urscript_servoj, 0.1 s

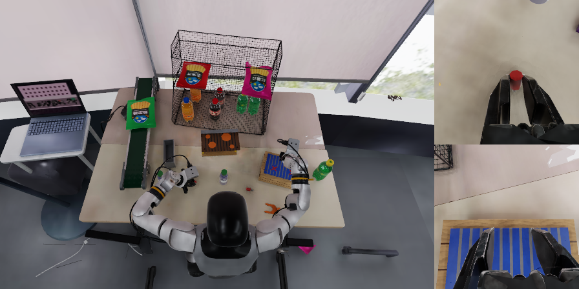R joints -57 -56 17 32 81 67 -31, 399 -311 102, 55 -17 -82, -29 -96 1, 42. L joints -44 66 -47 -4 -38 36 -43, 296 131 31, 22 -54 -81, -92 -39 1, 14. Camera -146 44 1126, 51 -2 -86, -1 -100 2
servoj([-0.9962, -0.9848, 0.2996, 0.5641, 1.4195, 1.1609, -0.5352]) # right
rq_move(124) # right
servoj([-0.7601, 1.1460, -0.8188, -0.0714, -0.6558, 0.6255, -0.7439]) # left
rq_move(212) # left

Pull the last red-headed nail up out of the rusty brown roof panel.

rq_move(121) # right
servoj([-0.7504, 1.1560, -0.8175, -0.0614, -0.6535, 0.6232, -0.7368]) # left
rq_move(255) # left
